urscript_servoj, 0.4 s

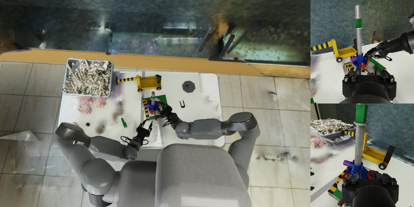R joints -1 59 -95 90 72 16 36, 490 27 108, 67 51 -53, 66 -75 10, 36. L joints 14 -44 95 -107 -52 -28 -62, 360 83 145, 84 -33 -43, -37 -93 0, 37. Camera 70 47 1388, 32 0 -95, 5 -100 1
servoj([-0.0168, 1.0314, -1.6659, 1.5753, 1.2511, 0.2863, 0.6256]) # right
rq_move(152) # right
servoj([0.2461, -0.7705, 1.6597, -1.8678, -0.9108, -0.4841, -1.0868]) # left
rq_move(149) # left

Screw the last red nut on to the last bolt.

servoj([0.2205, 1.0134, -1.8017, 1.4354, 1.1202, 0.1906, 0.0654]) # right
rq_move(149) # right
rq_move(148) # left
